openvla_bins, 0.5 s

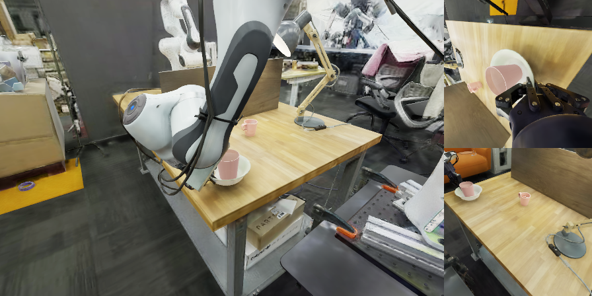R -29 98 670, 41 51 76, -55 80 -23, 7. Camera 436, -2 -88 -48

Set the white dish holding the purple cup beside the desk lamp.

129 124 127 127 128 128 0
